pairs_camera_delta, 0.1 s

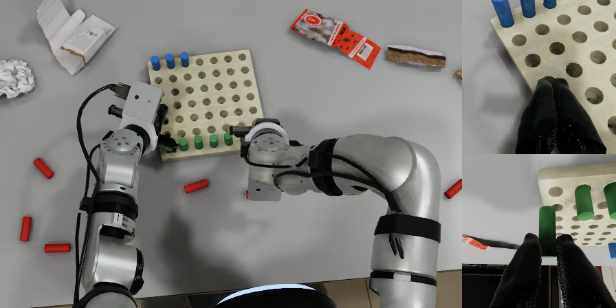R 55 -40 960, 3 -26 97, -100 -2 2, 12. L -120 -77 1026, 28 -50 82, 93 34 -11, 0. Camera 963, 0 -34 -94

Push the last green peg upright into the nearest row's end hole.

R: position x=-6 y=+2 z=+4 rotation rx=+0.4 ry=-0.2 rz=-0.8 grip=-12 | L: position x=-2 y=+6 z=+5 rotation rx=-1.5 ry=-0.3 rz=-0.3
